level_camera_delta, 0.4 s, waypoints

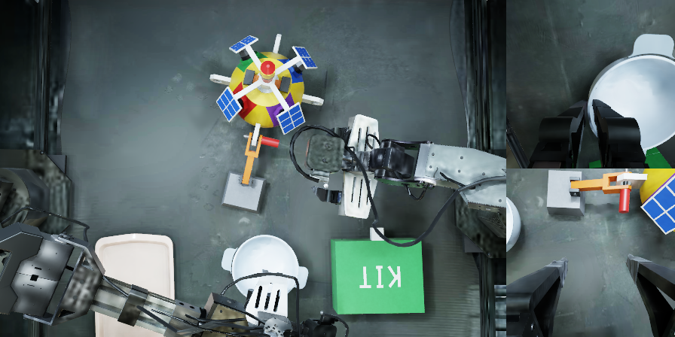R 101 773 59, -54 84 5, 14 4 99, 59. L -2 852 -170, -1 99 10, 20 -10 97, 3. Camera 907, -1 100 8, 100 1 0

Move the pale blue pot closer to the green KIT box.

R500500500500500500500 L504506503500499498497
